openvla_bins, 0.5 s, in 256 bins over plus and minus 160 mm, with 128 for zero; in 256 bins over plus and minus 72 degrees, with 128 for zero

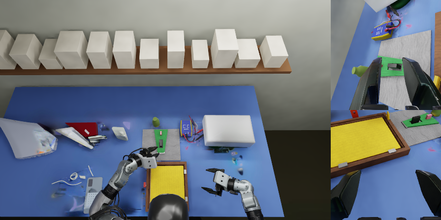R 185 313 965, -81 -2 59, 34 -83 45, 75. L -41 194 1004, 73 -27 63, 18 96 21, 26. Camera 1095, -1 -46 -89

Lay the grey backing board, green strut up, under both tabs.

128 128 128 128 128 128 234 145 98 156 98 142 69 98
